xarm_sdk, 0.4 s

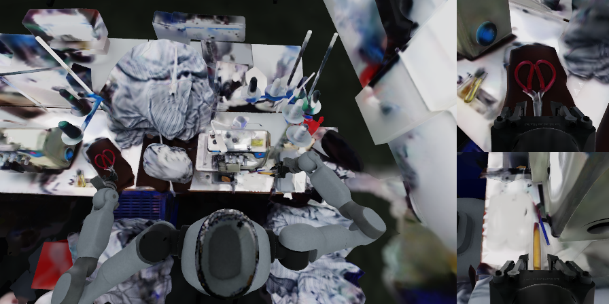R 378 -237 31, 3 47 -88, 100 -6 0, 32. L 313 655 102, 56 42 -72, 60 -80 0, 42. Camera 29 3 1348, 33 1 -94, 5 -100 1
right.set_servo_cartesian([378.0, -237.0, 31.4, 179.8, -28.0, 86.5])
right.set_gripper_position(264)
left.set_servo_cartesian([313.1, 655.2, 102.4, -180.0, -44.3, 36.7])
left.set_gripper_position(349)

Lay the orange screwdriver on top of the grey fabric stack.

right.set_servo_cartesian([376.9, -231.5, 20.1, 179.9, -28.0, 86.4])
right.set_gripper_position(259)
left.set_servo_cartesian([313.2, 655.2, 102.2, -180.0, -44.3, 36.7])
left.set_gripper_position(347)
